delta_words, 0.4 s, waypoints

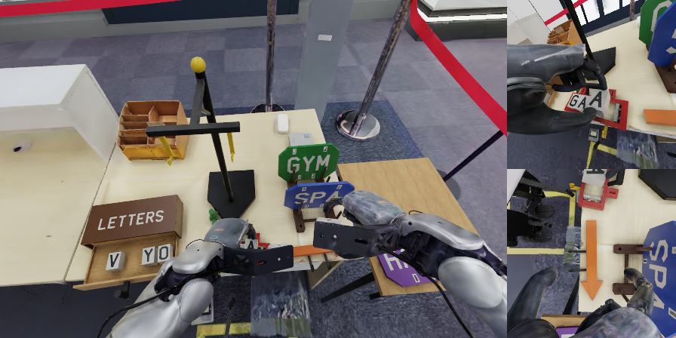R 155 468 174, -32 95 -1, -10 -2 99, 77, tips 72 58 132, 64 161 132, 38 110 68, 21 117 74, -1 120 70. L -25 562 157, 31 95 -9, -5 -8 -100, 31, tips 54 -110 130, 45 -159 139, 17 -115 74, -1 -124 83, -22 -128 77. Camera 638, -3 82 58, 100 3 0

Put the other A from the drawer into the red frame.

R left 1 away 1 open 1t500501500i500500500 L right 4 down 6 away 2 tipaway 1 ccw 1 close 31t500501501r500500500l500500500
